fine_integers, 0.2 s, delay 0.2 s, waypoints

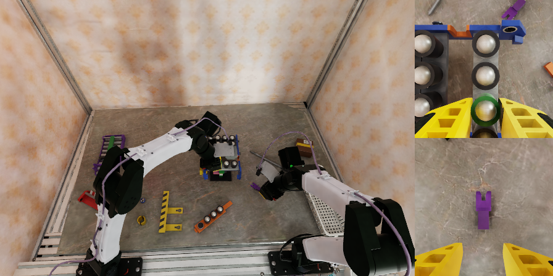R 249 -243 55, 28 26 -92, 68 -74 0, 37. L 330 -59 117, 5 -48 -88, -100 3 -8, 25. Camera -119 16 833, 62 -4 -78, -5 -100 2
24866,-24326,5474,-27507,-10696,-5457,3739,33012,-5872,11716,19216,-20119,5680,2479

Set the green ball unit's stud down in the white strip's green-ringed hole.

24952,-24182,5256,-27507,-10696,-5459,3768,33058,-5887,11221,19151,-20090,5766,0
